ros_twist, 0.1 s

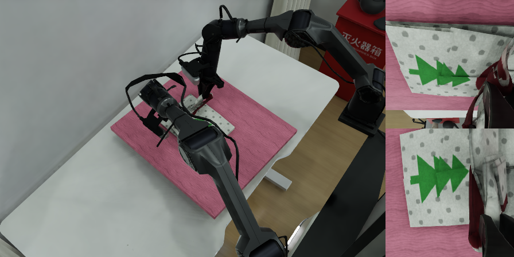R 442 -80 169, -10 35 -93, 95 -24 -19, 12. L 452 43 164, -5 -40 -92, 99 -12 0, 12. Camera -43 617 1222, 34 -44 -83, -80 -60 -1

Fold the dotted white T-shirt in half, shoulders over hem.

right_twist: {linear: {x: 0.001, y: -0.003, z: -0.003}, angular: {x: 0.00, y: 0.00, z: 0.00}}
right_gripper: {position: 0.010}
left_twist: {linear: {x: 0.000, y: -0.001, z: -0.006}, angular: {x: 0.00, y: 0.00, z: 0.00}}
left_gripper: {position: 0.010}
